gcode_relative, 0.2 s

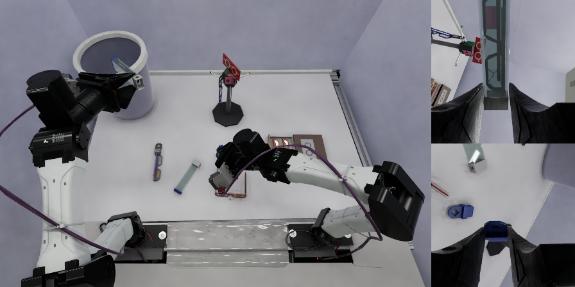R 244 22 138, 28 71 -64, 43 50 75, 28. L 318 256 414, 92 -31 -23, 24 0 97, 30. Camera -112 42 851, 49 0 -87, -1 -100 0

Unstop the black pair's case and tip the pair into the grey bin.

T1 G91 G1 X4.7 Y-9.5 Z-10.4 A-5.1 B2.1 C-3.1 S0.0
T2 G91 G1 X10.1 Y21.8 Z11.5 A1.5 B1.0 C5.3 S0.0
